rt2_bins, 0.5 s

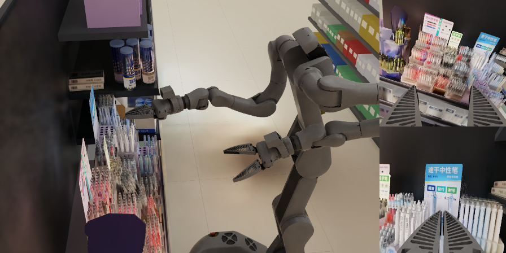R 692 -65 342, 96 29 -1, 29 -96 6, 5. L 316 263 302, 95 1 -32, 11 -95 28, 119. Camera 621 1561 1385, -10 -82 -56, -99 12 0

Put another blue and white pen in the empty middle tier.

0 127 126 112 128 128 128 254 128 128 128 128 128 128 2
